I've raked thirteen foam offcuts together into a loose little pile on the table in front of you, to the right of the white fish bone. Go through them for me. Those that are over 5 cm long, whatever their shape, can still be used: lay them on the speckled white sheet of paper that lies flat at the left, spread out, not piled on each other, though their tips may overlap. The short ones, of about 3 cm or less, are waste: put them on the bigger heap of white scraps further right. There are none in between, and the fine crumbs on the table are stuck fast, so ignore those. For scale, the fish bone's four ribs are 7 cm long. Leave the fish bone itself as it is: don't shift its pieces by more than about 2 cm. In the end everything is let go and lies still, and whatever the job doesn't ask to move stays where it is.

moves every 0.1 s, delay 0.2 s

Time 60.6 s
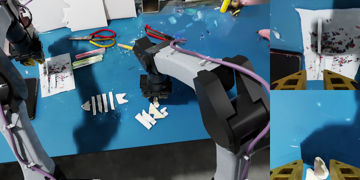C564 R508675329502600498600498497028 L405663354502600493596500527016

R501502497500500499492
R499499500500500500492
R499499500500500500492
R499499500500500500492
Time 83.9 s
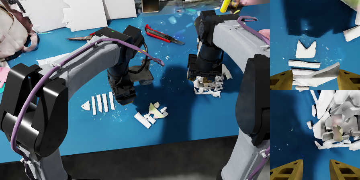C564 R546664339502600493598497482028 L482664328496600492536494407050

R477488487503515500500 L467501524500509500500
R478488487503516501500 L468502525500509500500
R478488486503516501500 L467505524499509501500
R478488486503516501500 L467510521497510502500
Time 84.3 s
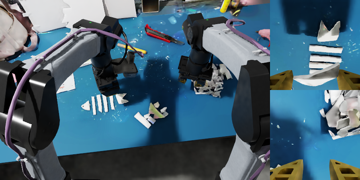C564 R538663336502600493595496470028 L469662337496600496530498405050

R478488487503515501500 L466513520495510502500
R478488486503515501500 L466513520495510502500
R478489486503515501500 L466512521495509501500
R479489486503515501500 L467511520495509501500
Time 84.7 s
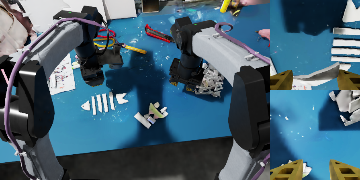C564 R531663333502600494591495459028 L458661346496600499524500403050

R479489487503515501500 L467512519495509501500
R482490487502514501500 L467513518495509501500
R483490488502513501500 L467514518495509501500
R486491488502512501500 L467514518494509501500
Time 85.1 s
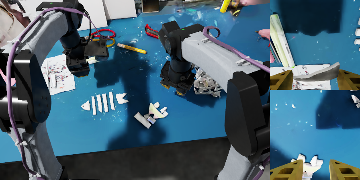C564 R525663331502600494587495450028 L448661354495600500519501402050

R487491488502511501500 L467514518494508500500
R488492489502511501500 L467516518494508500500
R489492490502510501500 L467518516493508500500
R490492491503509501500 L468523515493508500500
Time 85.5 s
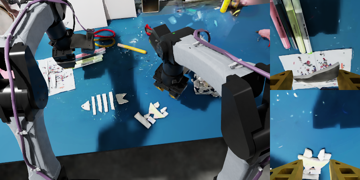C564 R520663329502600494581495442028 L436660362494600502513503401050

R491493491502508501500 L470528514493508500500
R493494491502507501500 L477536509493508499500
R493493492502507501500 L483542505493508499500
R494494492502506501500 L492545500493507499500
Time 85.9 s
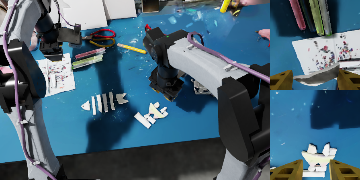C564 R517663327502600494577495436028 L424662371493600504507504400050

R495495492502506501500 L498544500495505499500
R496496493502505501500 L501540502497504499500
R497496493502505501500 L501539501497502499500
R498496494502504501500 L501533502
